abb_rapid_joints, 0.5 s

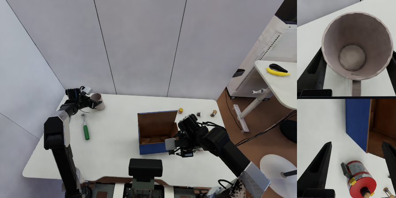R joints 41 92 -104 78 7 -59, 195 -141 211, 21 34 -92, 95 14 27, 70. L joints 12 121 -88 7 -30 24, 521 360 94, 73 -35 -59, -43 -90 1, 73. Camera -45 -3 853, 62 1 -78, 5 -100 3
T_ROB_R: MoveAbsJ [40.6,92.2,-103.7,77.6,6.8,-59.1], vmax, fine, tool0;
T_ROB_R: g_MoveTo 70.2;
T_ROB_L: MoveAbsJ [12.1,120.6,-88.3,7.3,-30.2,23.5], vmax, fine, tool0;
T_ROB_L: g_MoveTo 73.1;

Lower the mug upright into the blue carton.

T_ROB_R: MoveAbsJ [6.7,90.4,-89.1,77.5,36.6,-89.7], vmax, fine, tool0;
T_ROB_R: g_MoveTo 75.8;
T_ROB_L: MoveAbsJ [12.1,120.6,-88.3,6.9,-30.2,23.5], vmax, fine, tool0;
T_ROB_L: g_MoveTo 32.2;
